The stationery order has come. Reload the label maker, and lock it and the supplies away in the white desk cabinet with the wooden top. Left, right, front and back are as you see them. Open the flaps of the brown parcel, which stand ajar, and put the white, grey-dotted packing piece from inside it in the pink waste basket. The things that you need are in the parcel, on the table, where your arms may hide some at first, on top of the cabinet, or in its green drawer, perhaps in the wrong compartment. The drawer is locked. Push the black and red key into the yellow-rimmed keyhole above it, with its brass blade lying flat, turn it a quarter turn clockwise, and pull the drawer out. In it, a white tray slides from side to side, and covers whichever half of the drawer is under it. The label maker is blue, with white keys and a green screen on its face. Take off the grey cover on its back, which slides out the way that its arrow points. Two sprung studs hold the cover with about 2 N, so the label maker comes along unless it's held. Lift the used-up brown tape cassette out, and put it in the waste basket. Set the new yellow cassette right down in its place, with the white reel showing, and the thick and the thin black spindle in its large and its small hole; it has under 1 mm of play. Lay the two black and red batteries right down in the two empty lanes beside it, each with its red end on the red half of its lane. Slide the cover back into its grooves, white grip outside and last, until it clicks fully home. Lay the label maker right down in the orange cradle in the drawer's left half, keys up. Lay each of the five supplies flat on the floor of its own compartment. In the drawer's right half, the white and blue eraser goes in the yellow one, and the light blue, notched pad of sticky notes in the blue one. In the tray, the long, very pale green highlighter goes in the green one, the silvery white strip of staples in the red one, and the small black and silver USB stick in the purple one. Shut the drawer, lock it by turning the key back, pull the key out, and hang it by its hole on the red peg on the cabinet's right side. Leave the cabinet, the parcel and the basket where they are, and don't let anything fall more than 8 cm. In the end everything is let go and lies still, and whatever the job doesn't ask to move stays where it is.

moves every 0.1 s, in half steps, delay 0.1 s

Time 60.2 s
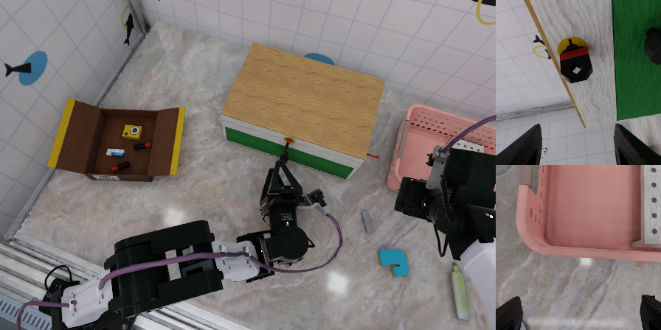C567 R586657301527585545594486470072 L512655317493500600480598498046

R450496516521508488494 L458478507490502491500
R450496520524510489494 L447492517483500489500
R437504514526510489500 L428494524476500487500
R448500515522506490500 L443494525481498488500
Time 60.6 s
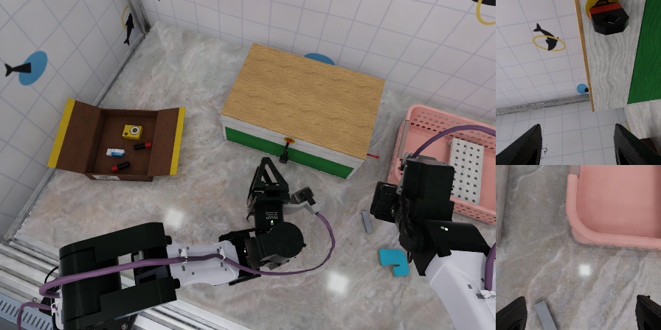C567 R577659302530581550594484470067 L506650316494505600485599494046

R449496518524508491494 L447504524479496484500
R447494524527510492494 L447522519476496487500
R436498523530510493500 L435526520470494488500
R448498521524508496500 L447518517477494489500
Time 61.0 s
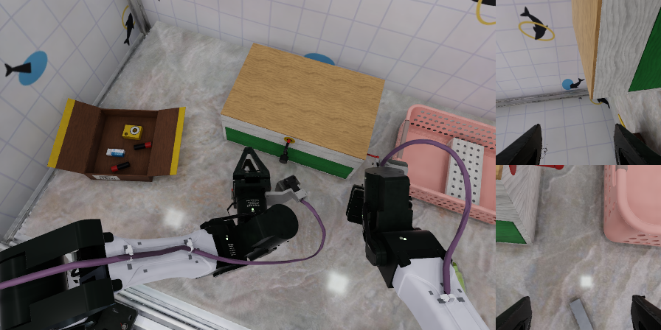C567 R564661303532575558594484470061 L497647319493516598496599483046

R451502524524510496495 L447514517478492487505
R448508527526510497495 L448520515476492487505
R436520528526510497500 L438520518473490484500
R446528522518508496500 L450512516480492486500
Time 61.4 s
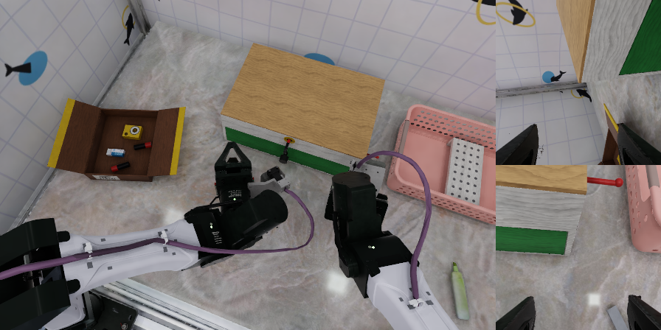C567 R556660305532568566594487468057 L490647321492526596504597474050

R449534525516508496494 L452512513480490486500
R449534529518510498494 L454516513477490485500
R435536532521508499500 L444518516475486484500
R448532525516508498500 L456512514482488485500
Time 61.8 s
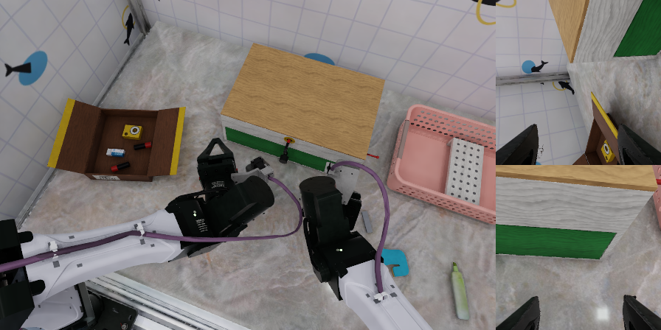C567 R544663308531562572594490468051 L481648323489538592515592464050

R448524532520508501495 L461508514484488485500
R445516541522510503495 L462508514481488482500
R429518549527508503500 L451508518478484480500
R440514541520506503500 L463500516485486482500
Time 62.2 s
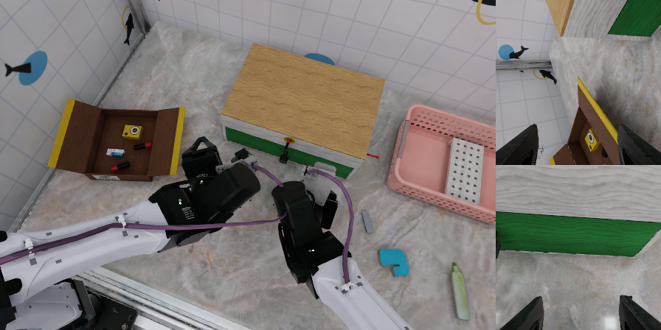C567 R534667312530557576594493468047 L474650324487548587524586456050

R447510541520506503500 L459500517482484479500
R453506545521508505500 L453502522480480473500
R449510553521508505500 L438502529475474467500
R445518548518506504500 L434500530474470463500
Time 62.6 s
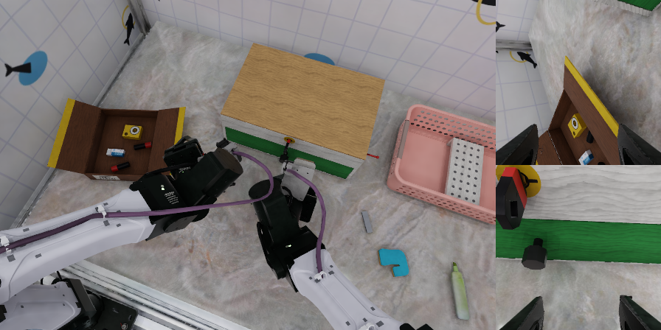C567 R526668317529552581595498468047 L465653326483559579538578450050

R462522542514506503500 L439504526474470463500
R483522540511508500500 L442508523474472463500
R497522539508508499500 L442512521472470463505
R502524540506508500500 L442510521474470463505
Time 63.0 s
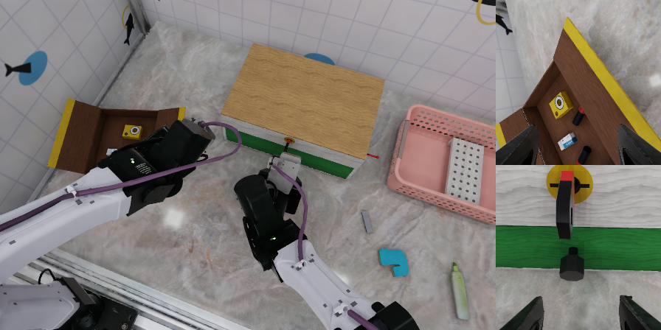C567 R520669321527549583595500469047 L455655329481570569557565449051

R505526537506506498500 L444508522476468462500
R509528537504506499500 L445512524476468464500
R512528534503506497500 L447514524476468464500
R510528533 L446518526475468467500
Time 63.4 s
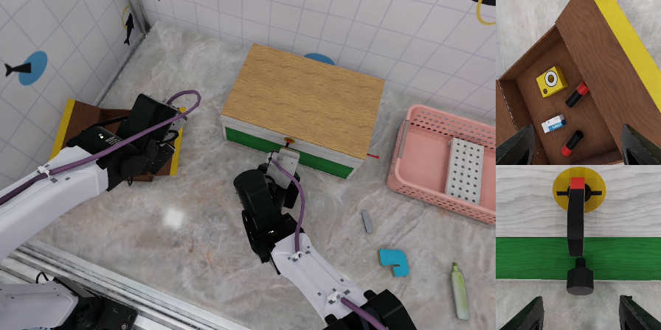C567 R521670324528548583594502467047 L444656331482581556576547455054

R507526530 L445528524473468467500
R506528528 L445538524471468468500
R505528526 L442542523471466468500
R504528524 L442542523473466467500
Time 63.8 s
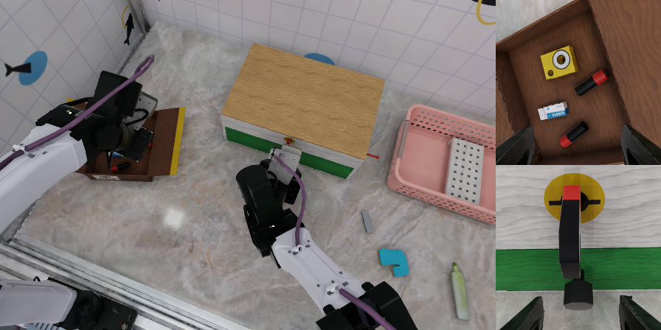C567 R522671327529547583594503466047 L431660335487590541591528469054

R503526520 L447540524476468468500
R501526519 L453538522479472471500
R500526517 L463534520481476477500
R500526517 L480526516486486484500
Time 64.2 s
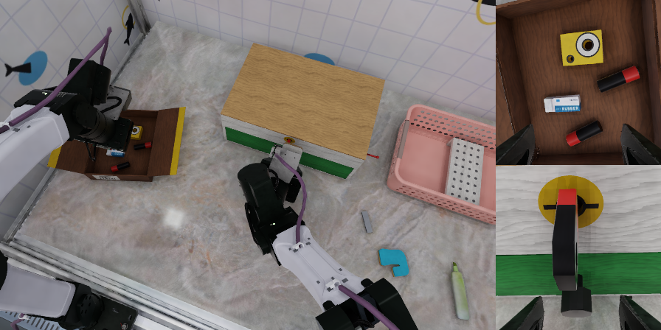C567 R522672328529547583594502465047 L422664337492595531598513485054

R499526515 L485522516488490485500
R499524515 L484520514489490487500
R499524515 L478522516490488489500
R499526515 L478522515490490489500
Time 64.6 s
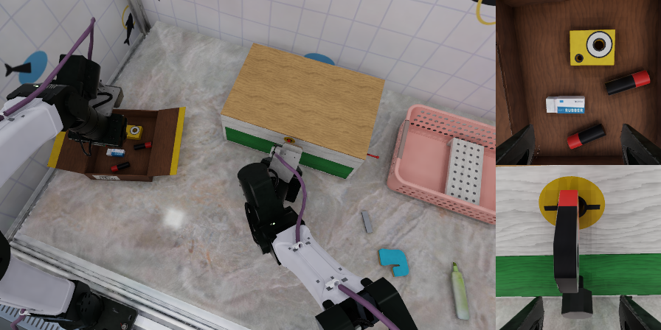C567 R522672329529547583594502466047 L419666338495596527599508491054

R502524510 L481522513490492491500
R502514506 L482520515490492491500
R501502504 L482520515492492490500
R499494504 L482520515492492490500
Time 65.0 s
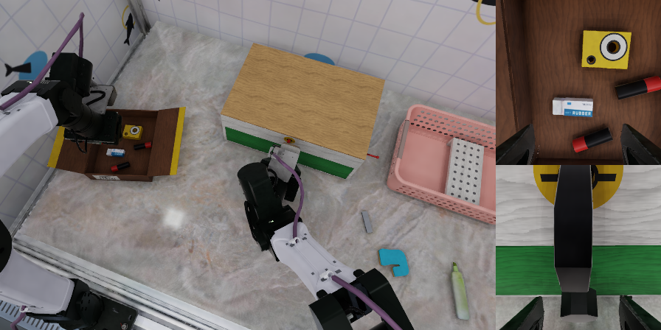C567 R522676329530547583594500466047 L417667339497597525600505495054

R499496503 L485518512493496492500
L491516512494498494500
L496514512494500496500
L497514510494500496500
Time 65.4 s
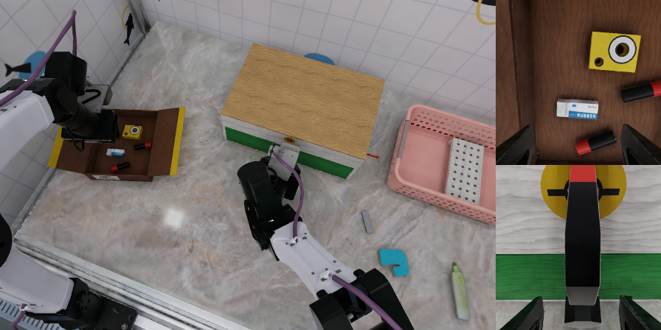C567 R522675330530547583594501466047 L416667339498597524600502498054

L495514510495500498500
L495514510495500498500
L496512508
L497508503
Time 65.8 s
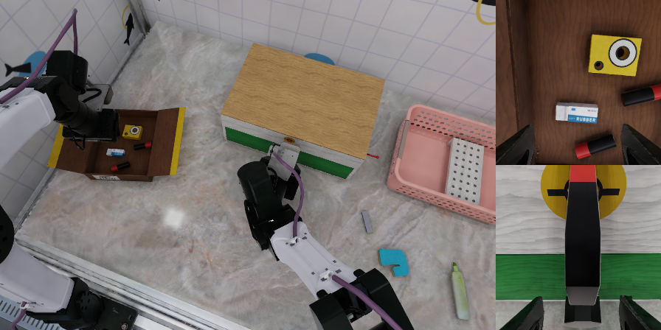C567 R522675330530547583594501466047 L416669340499597522600501498054

hold
hold
hold
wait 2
R502502499500500500463
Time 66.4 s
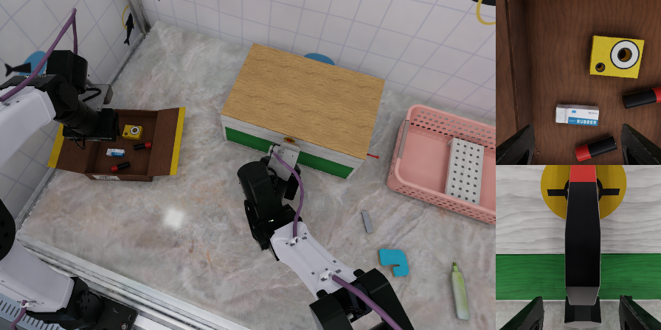C567 R522675330530547583594501466047 L416669341500598522600501499054

R501500497500500500463
R502502499500500500481
R500502500500500500490
R500502500500500500490
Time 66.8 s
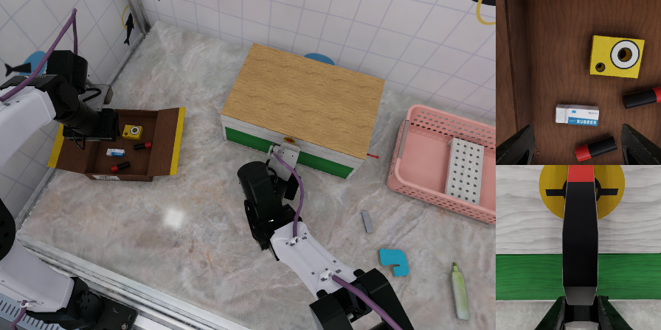C567 R522675330530547583594501466020 L416669341500598522600501499054

R500500500500500500490
R490502472
R479502444
R480502435
R476504415
R472504406
R476504415
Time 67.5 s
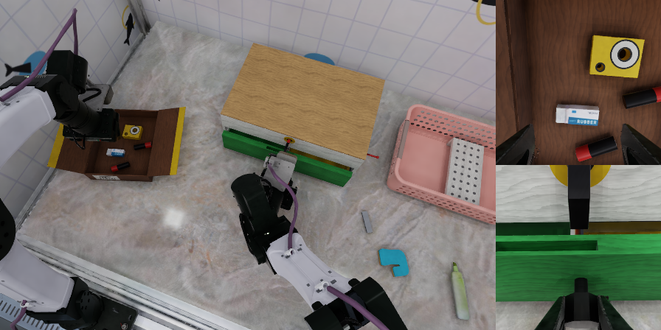C567 R519675322531545584594501465020 L416669341500598522600501498054

R473504410494500502490
R472504406494500502490
R475504413494500502490
R472504406494500502490
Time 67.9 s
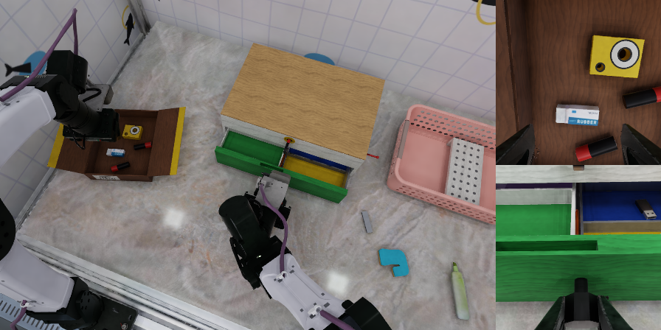C567 R515675311531544584594501465020 L416669341500598522600501498054

R471504402494500502490
R473504410492500503490
R472504406492500503490
R473504408492500503490
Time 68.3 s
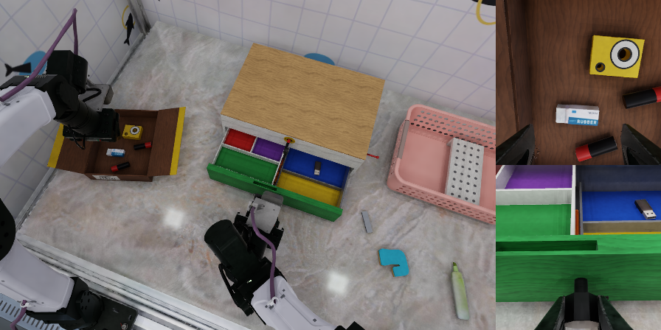C567 R512675301531544584594501465020 L416669341500598522600501498054

R473504410492500503490
R476504415492498503490
R480504427492498503490
R483504436492498503490
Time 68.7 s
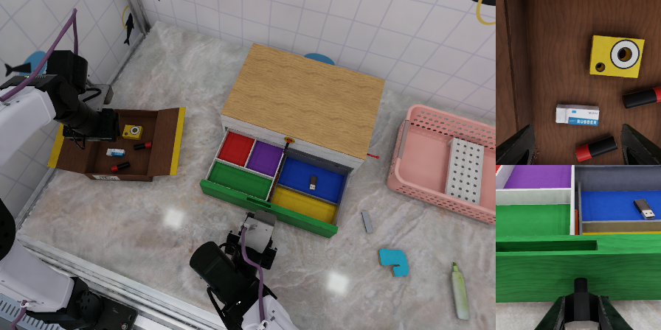C567 R508675291532544584593500464020 L416669341500598522600501498054

R486504445492498503490
R488504449494498502490
R489504453492496503490
R490504455492496503490
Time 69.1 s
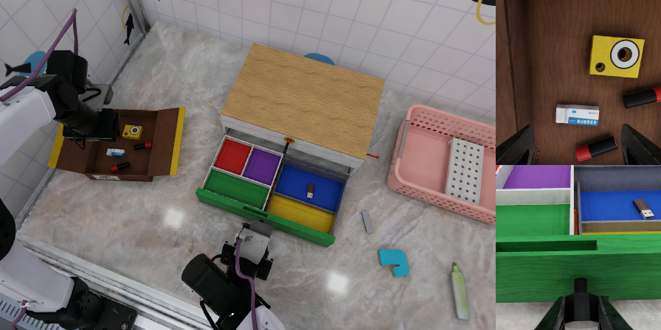C567 R507675287532544584593500464020 L416669341500598521600501498054

R490502455492496503490
R491504457492496503490
R491504458492496503490
R491502465492496503490
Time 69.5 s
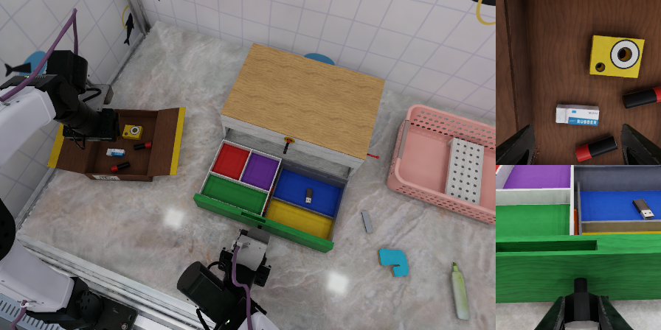C567 R506675284532544584593500464020 L416669341500598521600501498054

R493502469494496502490
R494502472492496503490
R496502472492496503490
R496502472492496503490
R494502472492496503490
R496502472492496503490
R496502472492496503490
R494502472495496504521 L499516496494506500500
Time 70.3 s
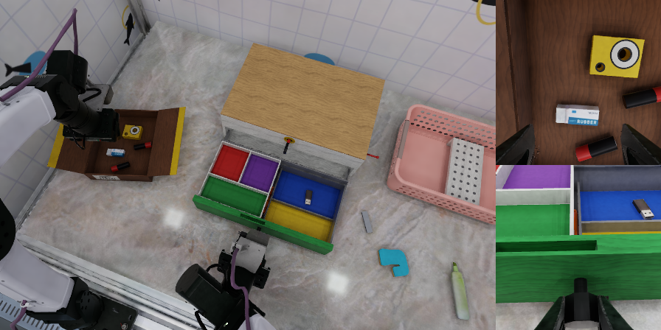C567 R505675284533544584593500464020 L416669341500598521600501498054

R496502472492496503521 L497532492490514502500
R497502474494496502515 L497544491485516501500
R508498482 L498546488485516501500
R511464483 L500536489487512500500
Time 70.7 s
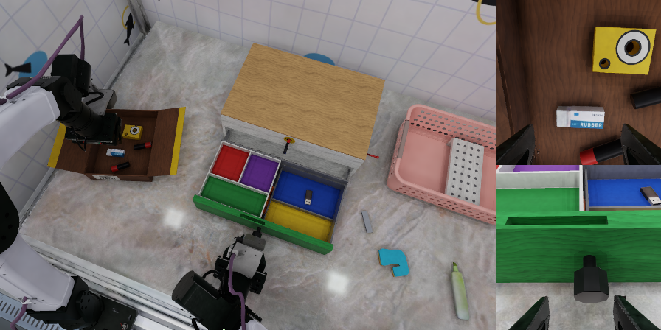C567 R504677280530547583594501466040 L415675339500599515600502493054

R504430482 L503526490491508499500
R496408476 L504522492493504498500
R493428486 L502514495
R510436509493502498500 L502516493493502498500
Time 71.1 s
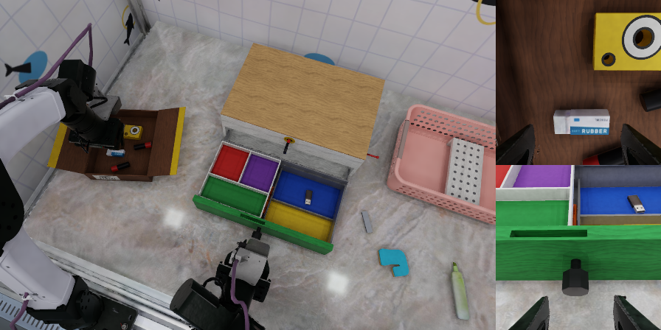C567 R503667277528548583594503467040 L415679338500599511600501490054

R531440531482504496500 L502518493493502498500
R535440536480502497500 L502518493493502498500
R543444553477498500500 L502516495
R546458556470492498500 L502512495
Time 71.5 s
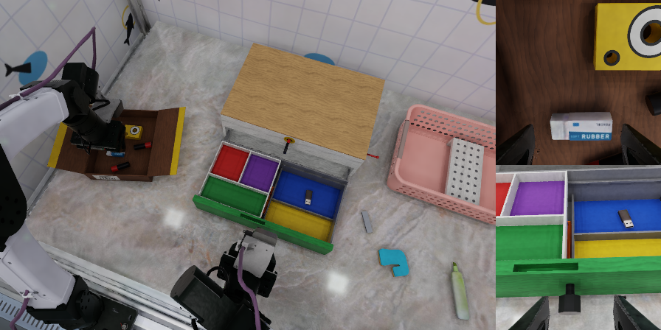C567 R507660280530554579593502463040 L415681338500600509599501490054

R550470561465490498500 L502512495496500499500
R549476565467486502500 L504512494
R545480566468482505500 L504514492495500498500
R544484567469478507500 L502512495
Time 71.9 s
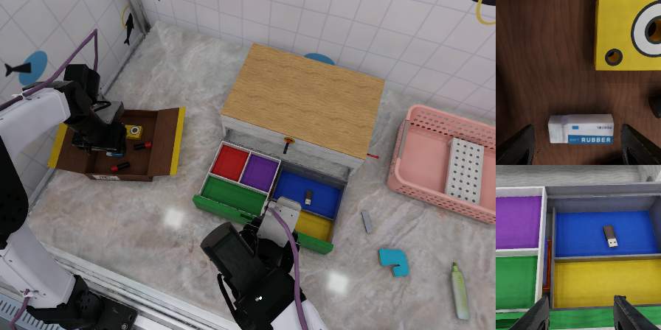C567 R519657290529568567593498463040 L415682337500600507599501490054

R542490570474476511500 L502512495496500499500
R539502573477472513500 L502512495
R535516568479472512500 L502510495
R516516556484474508500 L503506497
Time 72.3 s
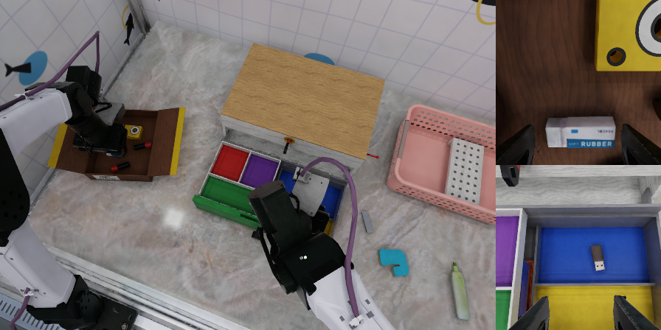C567 R528655299521576561594501466040 L415684337500600506599501490054

R508524552489476506500 L503506497
R504530547491476505500 L503506497
R507530549494478506500 L503506497
R511522553498482505500 L503506497497500499500
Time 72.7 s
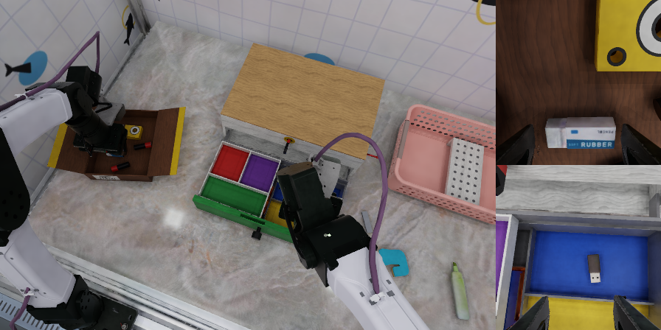C567 R533659303512582555596503473040 L415684337500600505599501490054

R505512554504484505500 L503506497
R498506554506486506500 L503504497
R498506552508486505500
R500506553508488504500
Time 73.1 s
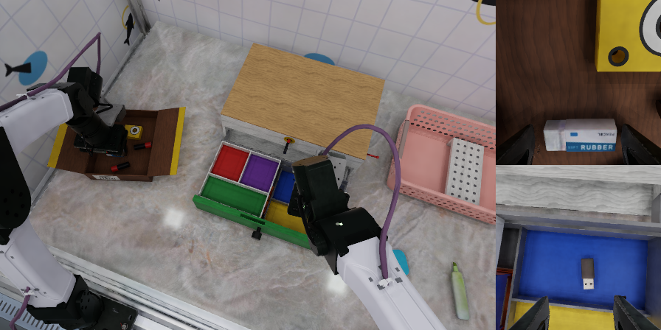C567 R535661305508584553597505476040 L415684337500600505599501490054

R501506555508488504500
R501506555508490504500
R499502549510490503500
R497500544510492503500
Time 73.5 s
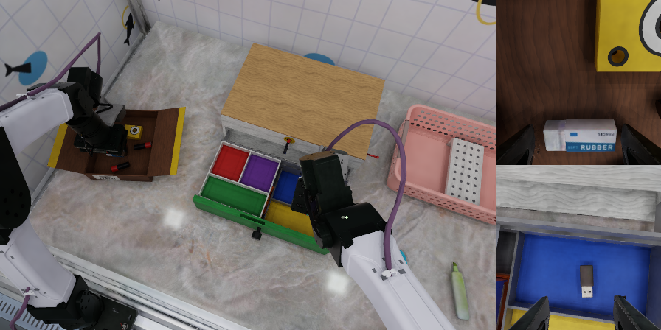C567 R536662307506585553597507478040 L415684337500600505599501490054

R494498543509492501500
R495498540509492501500
R495498540509492501500
R497500539508494499500
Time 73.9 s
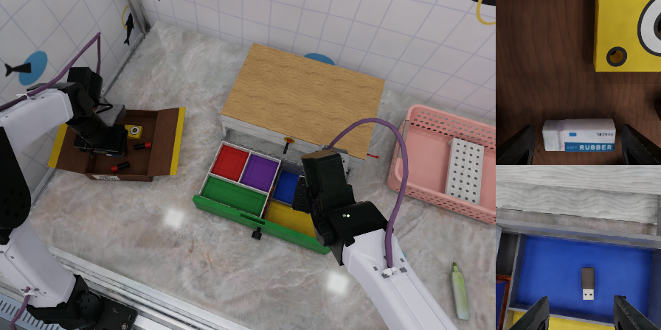C567 R536662308505585553597508479040 L415684337500600505599500490054

R497498533508494499500
R496496523506496500500
R498496511
R498496507
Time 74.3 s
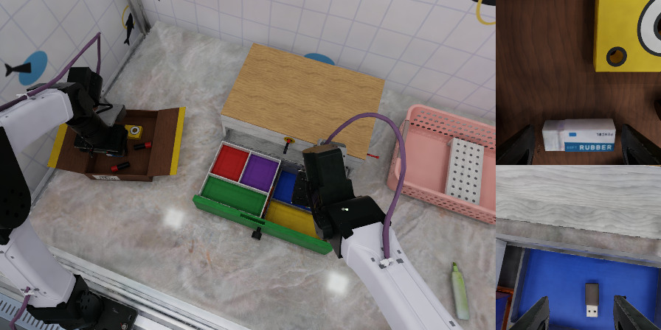C567 R536662312504583556598508482040 L415684337500600505599500490054

hold
hold
hold
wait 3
R503526497493502498500 L499500498500500500476
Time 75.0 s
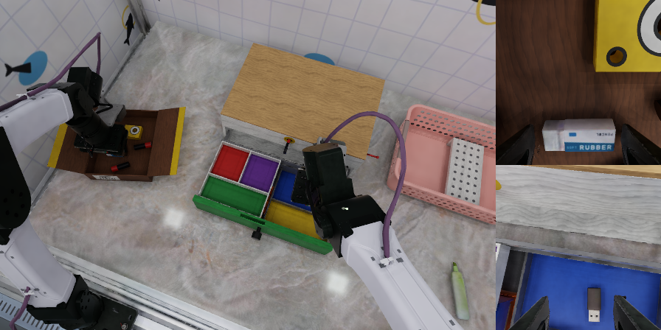C567 R536662313503583556598508482040 L415684337500600505599500490054

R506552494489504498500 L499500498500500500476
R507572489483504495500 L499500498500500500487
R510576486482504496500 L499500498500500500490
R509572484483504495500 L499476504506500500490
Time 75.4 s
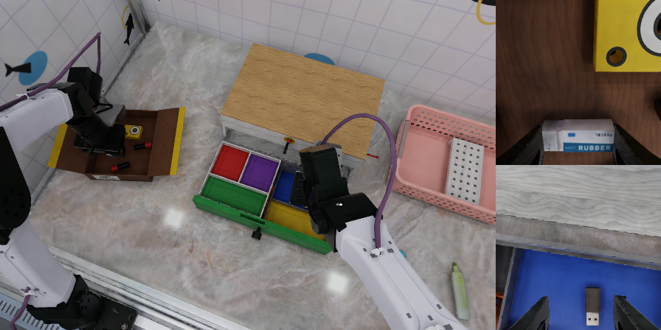C567 R536671312505586550598505482040 L415684337500600505599500490042

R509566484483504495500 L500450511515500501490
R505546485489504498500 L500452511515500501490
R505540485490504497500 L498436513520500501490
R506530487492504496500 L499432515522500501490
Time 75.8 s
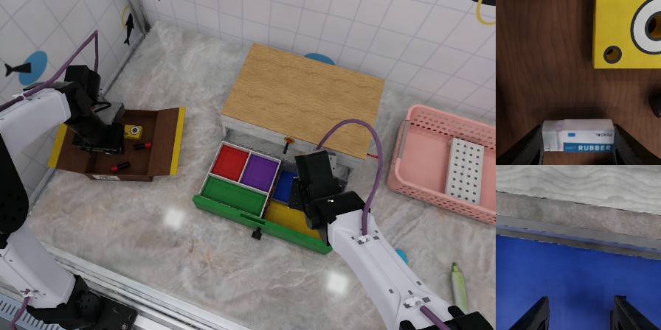C567 R536679311507589545598502481040 L415682337500600508599501490042

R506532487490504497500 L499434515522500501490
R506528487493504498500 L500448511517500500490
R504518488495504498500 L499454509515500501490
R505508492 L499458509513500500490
